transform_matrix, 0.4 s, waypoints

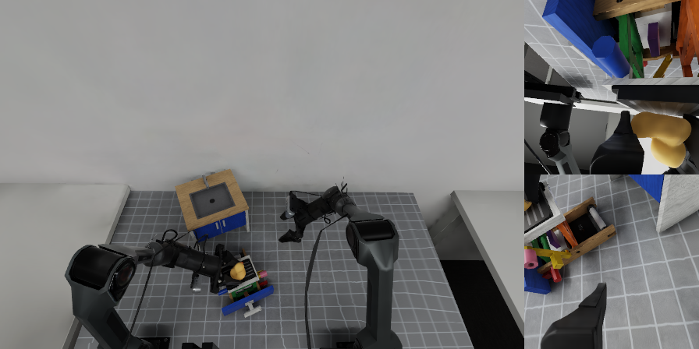R 386 -97 92, -12 70 -71, 97 -8 -24, 98. L 216 49 122, -2 -83 -55, 100 1 -5, 48. Camera -78 -27 965, 63 1 -78, 1 -100 0
right matrix: 0.223 0.968 -0.116 0.386 0.712 -0.080 0.697 -0.097 0.666 -0.238 -0.707 0.092; gripper: 0.098
left matrix: -0.043 0.999 -0.020 0.216 0.553 0.007 -0.833 0.049 -0.832 -0.046 -0.553 0.122; gripper: 0.048

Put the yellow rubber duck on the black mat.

right matrix: 0.221 0.968 -0.117 0.386 0.713 -0.079 0.697 -0.097 0.666 -0.237 -0.708 0.092; gripper: 0.099
left matrix: -0.042 0.999 -0.022 0.216 0.550 0.004 -0.835 0.048 -0.834 -0.047 -0.550 0.122; gripper: 0.063
